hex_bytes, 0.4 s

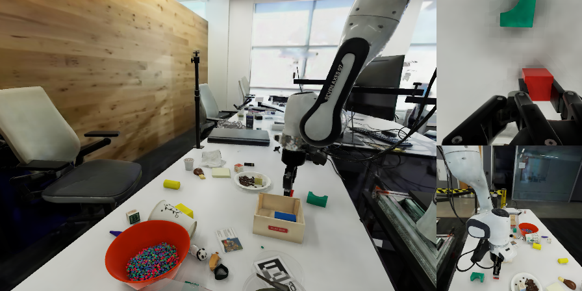R 255 401 660, 0 100 0, -47 0 -88, 30. Camera 430, 0 33 94, 100 -1 0

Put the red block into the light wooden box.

7B79625577F980772AFFD
